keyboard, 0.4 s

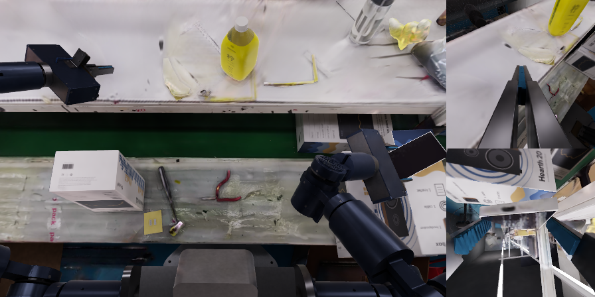R 436 749 244, 78 58 22, -25 -3 97, 80. L -290 679 471, 54 66 53, 71 -1 -70, 0. Camera 1261, 0 93 36, 100 0 0

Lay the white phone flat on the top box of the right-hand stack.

R> d22 f6 s6 e5 x41
